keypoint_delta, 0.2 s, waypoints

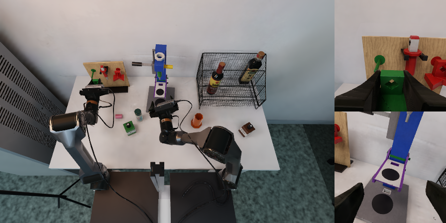R -11 795 467, -13 24 96, 95 -25 19, 94. L -364 784 579, -6 3 100, 100 1 6, 30. Camera 965, 2 89 46, 100 -2 0

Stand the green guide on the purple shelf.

R509494499485503491486487506 L535497497488501499515500500
